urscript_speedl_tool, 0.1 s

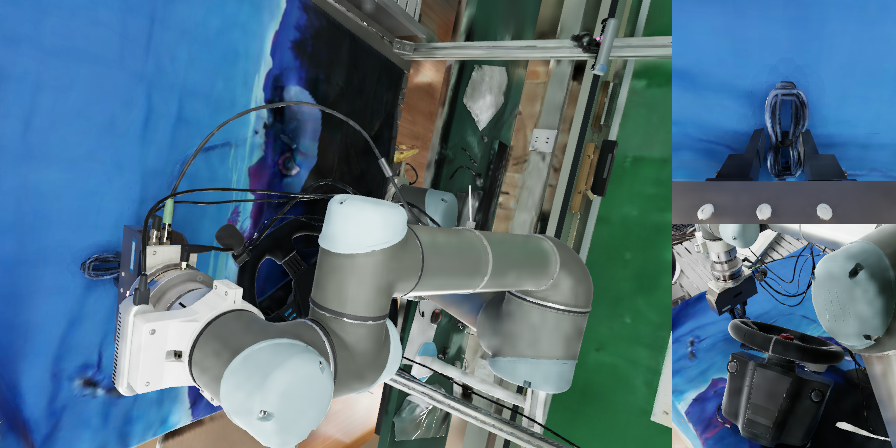R 258 559 -249, 16 99 -4, 26 0 96, 29. Camera 577, 75 58 -33, 61 -79 0

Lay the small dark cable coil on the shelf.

speedl(in_tool([-0.016, -0.001, -0.094, 0.00, 0.00, 0.00]), a=5)
rq_move(254)
